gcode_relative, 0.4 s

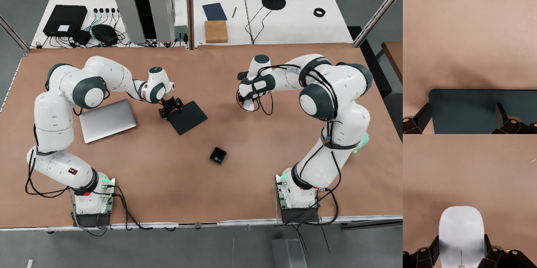R 454 -314 82, 0 0 -100, 19 -98 0, 62. L 415 125 2, -19 -17 -97, 57 -82 3, 90. Camera -292 -11 1208, 44 -2 -90, -3 -100 1

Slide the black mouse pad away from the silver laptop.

T1 G91 G1 X0.0 Y0.0 Z0.0 A0.0 B0.0 C0.0 S22.5
T2 G91 G1 X16.2 Y-16.4 Z0.5 A-0.1 B-0.4 C-3.8 S89.5
